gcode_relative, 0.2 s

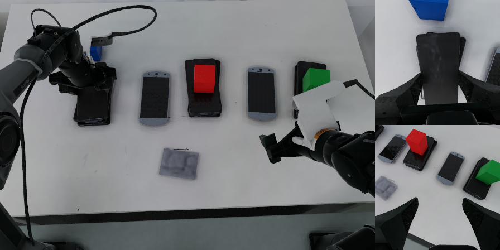R 230 -199 115, 52 20 -83, 37 -93 1, 93. L 384 231 42, 12 2 -99, 9 -100 -1, 73. Camera -13 11 728, 40 -2 -92, -2 -100 1

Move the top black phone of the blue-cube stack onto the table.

T1 G91 G1 X0.0 Y0.0 Z0.0 A0.0 B0.0 C0.0 S93.8
T2 G91 G1 X-11.9 Y-2.9 Z21.0 A-0.3 B0.2 C-0.3 S67.7
